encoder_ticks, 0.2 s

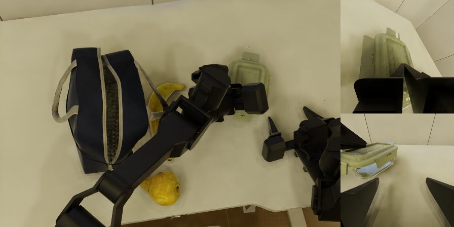R joints -11 123 24 83 -19 -5, 409 -329 25, 95 15 -26, 16 -99 -1, 86. L joints -47 154 127 -2 7 -41, 469 -228 75, 50 -72 -48, -39 -68 62, 0. Camera 50 1 923, 41 -6 -91, -14 -99 0
1924,3450,2319,2996,1828,1994,86,1515,3800,3498,2021,2133,1581,0

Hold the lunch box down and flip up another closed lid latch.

1940,3464,2350,2980,1844,2001,86,1515,3810,3502,2010,2133,1580,0
